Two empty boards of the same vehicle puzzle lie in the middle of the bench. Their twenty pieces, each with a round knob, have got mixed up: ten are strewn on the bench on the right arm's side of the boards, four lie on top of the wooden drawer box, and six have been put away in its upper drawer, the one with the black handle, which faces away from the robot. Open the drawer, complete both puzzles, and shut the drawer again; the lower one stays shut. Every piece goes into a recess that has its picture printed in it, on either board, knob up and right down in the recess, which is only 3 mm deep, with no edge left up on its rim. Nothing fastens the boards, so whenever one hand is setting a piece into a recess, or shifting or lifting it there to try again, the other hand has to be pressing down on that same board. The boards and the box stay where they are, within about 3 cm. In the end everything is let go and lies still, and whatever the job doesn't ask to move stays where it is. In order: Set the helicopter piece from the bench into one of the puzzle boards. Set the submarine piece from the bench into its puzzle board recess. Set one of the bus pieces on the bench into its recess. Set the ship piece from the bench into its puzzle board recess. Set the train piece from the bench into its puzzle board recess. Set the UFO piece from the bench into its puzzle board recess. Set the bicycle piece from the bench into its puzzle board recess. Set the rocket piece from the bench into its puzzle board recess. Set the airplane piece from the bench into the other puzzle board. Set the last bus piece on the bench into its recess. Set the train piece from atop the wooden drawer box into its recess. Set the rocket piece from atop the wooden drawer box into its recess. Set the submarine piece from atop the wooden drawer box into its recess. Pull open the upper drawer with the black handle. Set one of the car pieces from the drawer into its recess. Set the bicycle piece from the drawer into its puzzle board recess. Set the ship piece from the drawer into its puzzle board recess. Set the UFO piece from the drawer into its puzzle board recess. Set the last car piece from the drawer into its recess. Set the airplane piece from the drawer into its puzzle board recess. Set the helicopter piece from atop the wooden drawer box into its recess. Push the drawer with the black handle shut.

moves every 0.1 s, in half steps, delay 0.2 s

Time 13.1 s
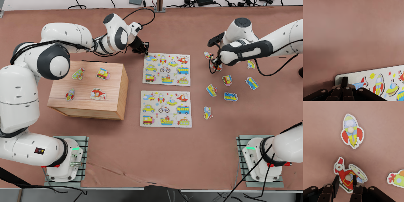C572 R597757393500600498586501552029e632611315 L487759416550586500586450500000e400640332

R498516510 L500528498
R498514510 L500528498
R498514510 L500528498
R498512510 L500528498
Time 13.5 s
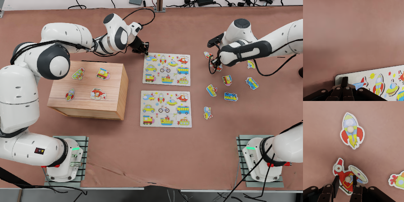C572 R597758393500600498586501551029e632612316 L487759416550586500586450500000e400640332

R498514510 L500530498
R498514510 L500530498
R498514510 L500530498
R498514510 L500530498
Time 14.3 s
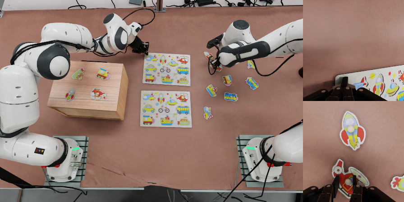C572 R597760393500600498586501551029e631613317 L487759416550586500586450500000e400640332

R500518508 L500528498
R500520508 L500528498
R500522508 L500528498
R500520508504498500471 L500528498
R500520508504498500471 L500528498
R500500500500500500472 L500528498
R500500500500500500487 L500530498
R500500500500500500488 L500530498
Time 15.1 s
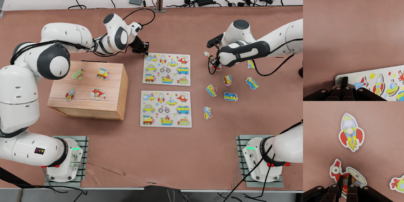C572 R597760394500600498586501551012e631613317 L487759416550586500586450500000e400640332

R500500500500500500488 L500530498
R500484500 L500530498
R500468500 L500528498
R490440502 L500528498
R482416501 L500528498
R450410507500498500490 L500528498
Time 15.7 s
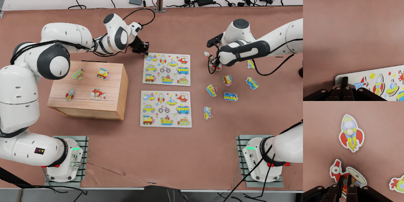C572 R596759394500600498586501552012e631612316 L487759416550586500586450500000e400640332

R422414512 L500528498
R395442517 L500528498
R377468521502500500490 L500528498
R371490524 L500528498
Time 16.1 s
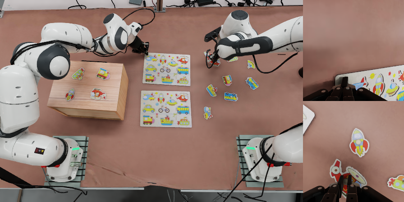C572 R587746396500600498584501554012e629610313 L487759416550586500586450500000e400640332

R369506528 L500530498
R371514536500502500490 L500530498
R373516542 L500530498
R385520545 L500530498
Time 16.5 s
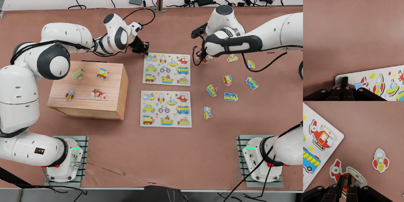C572 R566743398499600498583502555012e623613315 L487759416550586500586450500000e400640332

R397524543502502496490 L500528498
R419534540502502496490 L500528498
R437542536504504496490 L500528498
R463546531504504496490 L500528498
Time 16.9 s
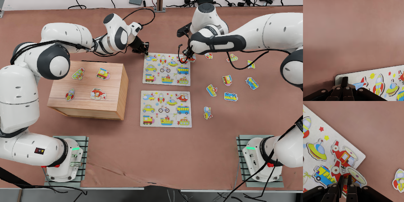C572 R549745401498600497582503557012e616621321 L487759416550586500586450500000e400640332

R483548528504504496490 L500528498
R497540522504504494490 L500528498
R503532520506506494490 L500528498
R503520520506506496490 L500528498
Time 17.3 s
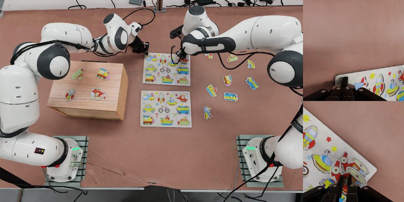C572 R544752403498600496582503558012e612627324 L487759416550586500586450500000e400640332

R501514518506506496490 L500528498
R501508518506506496490 L500530498
R501506518506506496490 L500530498
R504504516506504496490 L500530498
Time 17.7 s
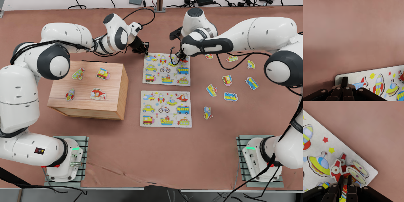C572 R544754403499600496582503557012e611629326 L487759416550586500586450500000e400640332

R504504514506504496490 L500528498
R506504514506504496490 L500528498
R506504514506504496490 L500528498
R506504514506504496490 L500528498
R506504514506504496490 L500528498
R506504514506504496490 L500528498
R504504512506504498490 L500528498
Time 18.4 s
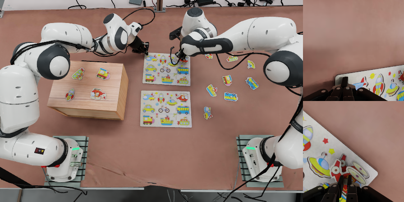C572 R544754404500600497582502557012e611630326 L487759416550586500586450500000e400640332

R500504510 L500528498
R498504506 L500530498
R498504504 L500530498
R498502504 L500530498
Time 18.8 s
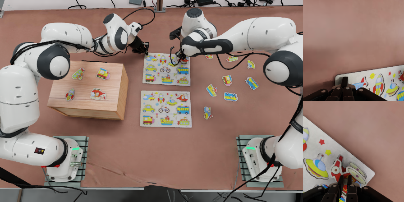C572 R545754404501600498583500556012e611630326 L487759416550586500586450500000e400640332

R498502504 L500530498
R498502504 L500528498
R498502504 L500528498
R498502504 L500528498
R498502502 L500528498
L500528498
L500528498
L500528498
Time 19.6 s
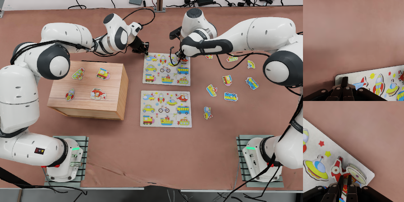C572 R544755405500600499583500556012e611630326 L487759416550586500586450500000e400640332

L500530498
L500530498
R502506500 L500530498
R502514502 L500530498
R502518502 L500528498
R502522502 L500528498
R500516502 L500530498
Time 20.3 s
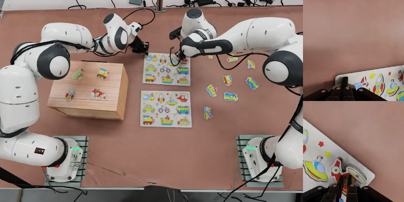C572 R544756405500600499583500556012e611631326 L487759416550586500586450500000e400640332

R500510502 L500530498
R498506502 L500530498
R498502504 L500528498
R498502504 L500528498
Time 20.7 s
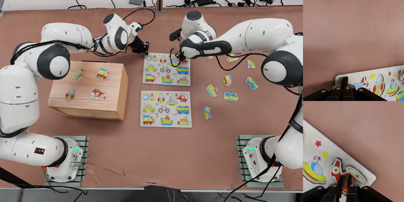C572 R545758405500600499583500556012e611632327 L487759416550586500586450500000e400640332

R498502504 L500528498
R498502504 L500528498
R498502504 L500528498
R498502504 L500530498
R500502504 L500530498
R500502504 L500530498
R500502502 L500530498
R500502502 L500528498
R500504500 L500528498
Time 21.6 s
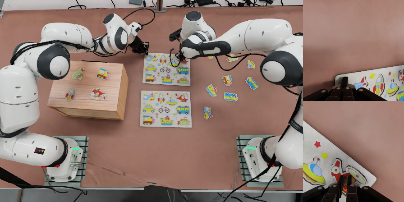C572 R544759405500600499583500556012e610632327 L487759416550586500586450500000e400640332

R500504500 L500528498
R500504500 L500528498
R500504500 L500530498
L500530498
L500530498
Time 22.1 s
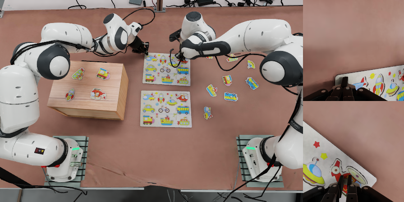C572 R544760405500600499583500556012e610633327 L487759416550586500586450500000e400640332

L500530498
L500528498
L500528498
L500528498
L500528498
L500528498
L500528498
R500502500500500500517 L500530498
R500502500500500500517 L500530498
R500502500500500500517 L500530498
R500502500500500500509 L500530498
L500530498
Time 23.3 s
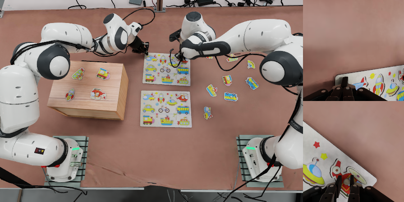C572 R544760405500600499583500556029e610633327 L487759416550586500586450500000e400640332

L500530498
L500528498
L500528498
L500528498
L500528498
L500528498
L500528498
L500528498
R502484500 L500528498
R502468500 L500528498
R516442500500494500500 L500528498
R530416499500488500500 L500528498
R570410498498480500500 L500528498
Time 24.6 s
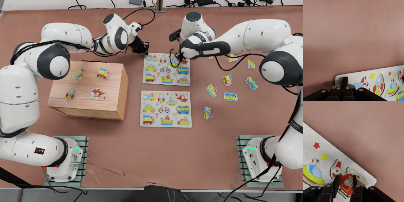C572 R544759406500600500583500556029e611632327 L487759416550586500586450500000e400640332

R606414491496476500500 L500528498
R637438484496474500500 L500530498
R651458474494472500500 L500530498
R649474468494472502500 L500530498
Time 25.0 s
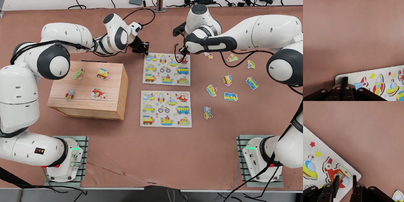C572 R554750411501600502579498562029e616627325 L487759416550586500586450500000e400640332

R641480470496472502500 L500530498
R635482470498472504500 L500528498
R633480472498470504500 L500528498
R633478472498470504500 L500528498
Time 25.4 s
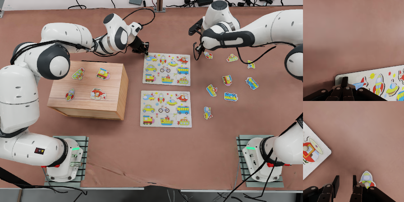C572 R577750412502600500571499570029e626620324 L487759416550586500586450500000e400640332

R633476474500472504500 L500528498
R631476474500472504500 L500528498
R629476474500472504500 L500528498
R617480473500474504500 L500528498
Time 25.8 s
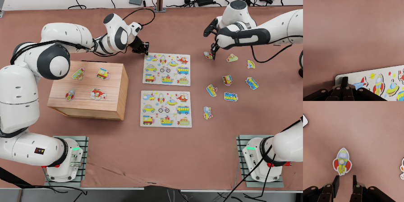C572 R599750413502600500562499579029e635617322 L487759416550586500586450500000e400640332

R605484475500476504500 L500528498
R581492474498478504500 L500530498
R565500476498480504500 L500530498
R541506477500484504500 L500530498
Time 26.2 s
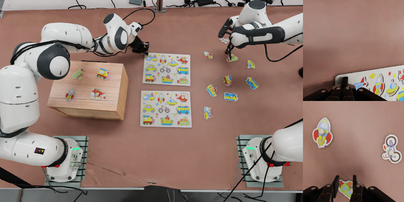C572 R617750413502600500553499585029e641615320 L487759416550586500586450500000e400640332

R525512479500486504500 L500530498
R509514480500488504500 L500528498
R503516482500490502500 L500528498
R498510484500492502500 L500528498
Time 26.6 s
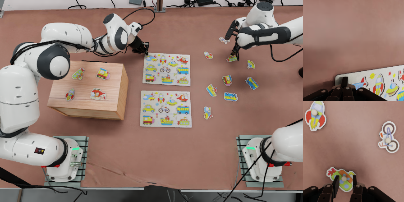C572 R623753412501600500550500587029e644615320 L487759416550586500586450500000e400640332

R500506486500492502500 L500528498
R500500488500492502500 L500528498
R502494488500494502500 L500528498
R502492488500494502500 L500528498
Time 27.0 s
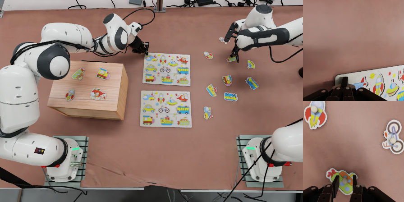C572 R623756411500600500549500587029e645616321 L487759416550586500586450500000e400640332

R502492490500494502500 L500528498
R502492490500494502500 L500528498
R502492490500494502500 L500528498
R502492490500494502500 L500530498
R502492490500494502500 L500530498
R502492490 L500530498
R500492490 L500530498
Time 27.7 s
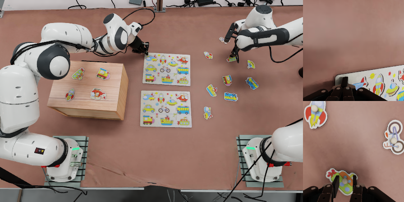C572 R623756411500600499547500588029e645616321 L487759416550586500586450500000e400640332

R498490490 L500528498
R496490490 L500528498
R496490492 L500528498
R496492494 L500528498
